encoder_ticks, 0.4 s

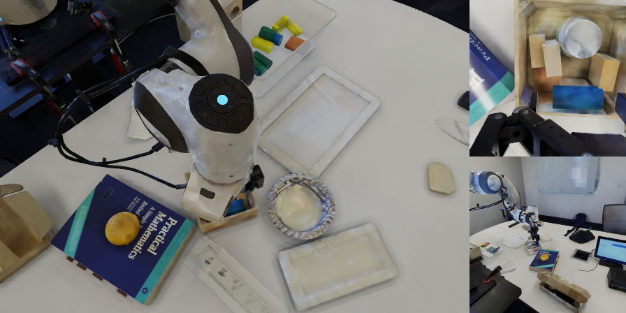R joints -2 57 0 -88 -1 144 25, 676 -15 86, -4 0 -100, 46 89 -1, 82. Camera 825 -151 684, -30 33 -89, 74 67 0
2031,2694,2047,1042,2038,3688,2333,82

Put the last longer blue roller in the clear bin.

2031,2732,2047,1064,2037,3724,2334,82
